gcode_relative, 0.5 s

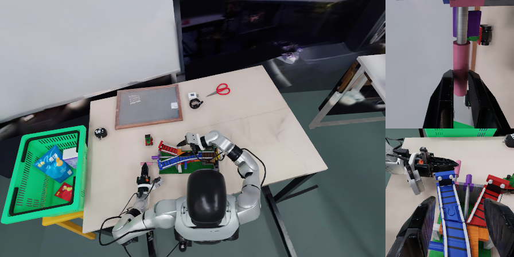R 281 108 171, -15 91 -39, 99 16 0, 49. L 251 282 72, 100 2 0, 0 0 -100, 13. Camera -153 31 1095, 51 2 -86, -1 -100 -2

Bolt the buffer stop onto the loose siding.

T1 G91 G1 X0.0 Y0.0 Z0.0 A0.0 B0.0 C0.0 S49.8
T2 G91 G1 X0.1 Y-8.5 Z0.0 A0.0 B0.0 C0.0 S0.0
